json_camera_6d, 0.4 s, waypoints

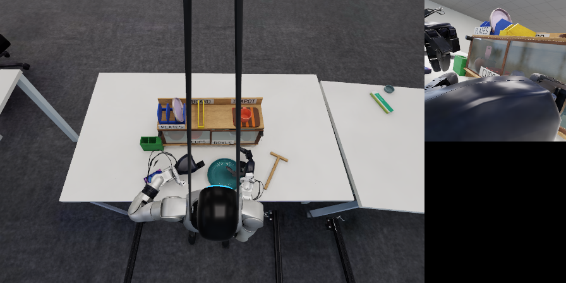R 101 75 1029, -82 -57 3, 56 -81 18, 94, tips -24 27 117, -28 136 118, -53 46 56. L -85 118 1046, 22 7 97, 94 -27 -19, 34, tips 8 64 124, 14 113 123, 51 52 62. Camera 1049, 2 -46 -89
{"right": {"position": [0.101, 0.075, 1.029], "rotation": [0.080, -0.161, -0.984, 0.561, -0.809, 0.178], "gripper": 0.094, "thumb": [-0.024, 0.027, 0.117], "index": [-0.028, 0.136, 0.118], "middle": [-0.053, 0.046, 0.056]}, "left": {"position": [-0.085, 0.118, 1.046], "rotation": [-0.247, -0.960, 0.130, 0.943, -0.269, -0.195], "gripper": 0.034, "thumb": [0.008, 0.064, 0.124], "index": [0.014, 0.113, 0.123], "middle": [0.051, 0.052, 0.062]}}

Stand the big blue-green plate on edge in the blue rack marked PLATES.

{"right": {"position": [0.101, 0.075, 1.029], "rotation": [0.080, -0.161, -0.984, 0.560, -0.809, 0.178], "gripper": 0.094, "thumb": [-0.024, 0.027, 0.117], "index": [-0.028, 0.136, 0.118], "middle": [-0.053, 0.046, 0.056]}, "left": {"position": [-0.030, 0.137, 1.057], "rotation": [0.083, -0.988, 0.128, 0.894, 0.017, -0.447], "gripper": 0.029, "thumb": [0.009, 0.063, 0.124], "index": [0.014, 0.113, 0.123], "middle": [0.051, 0.052, 0.062]}}
